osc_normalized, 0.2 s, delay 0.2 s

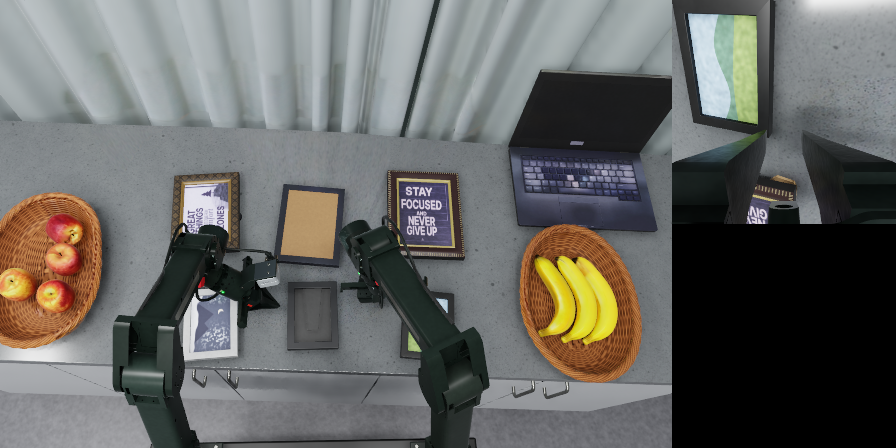R 318 -151 93, -3 -28 -96, 6 96 -28, 28. L 307 91 80, -20 -73 -65, 95 2 -32, 0. Camera -8 2 1135, 43 -4 -90, -1 -100 4

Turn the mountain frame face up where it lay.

[-0.027, 0.121, -0.101, 0.471, -0.010, 0.025, 1.00, 0.000, -0.003, 0.014, -0.003, -0.007, -0.007, 1.00]
